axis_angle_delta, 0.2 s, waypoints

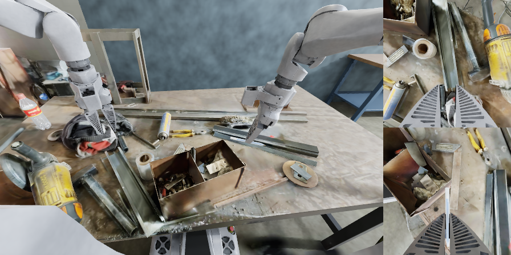R 227 -205 196, 4 18 -98, 95 -31 -2, 7. L 241 350 234, 5 3 -100, -50 87 0, 34. Base. Camera -222 24 620, 78 0 -63, 0 -100 1

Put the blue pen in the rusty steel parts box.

right position: -1.5 4.4 2.7; rotation: 0.32 -0.82 0.47 1.1; gripper: 0.0
left position: 0.0 0.0 0.0; rotation: 0.93 -0.33 0.12 0.1; gripper: 3.5
base: 0.0 0.0 0.0
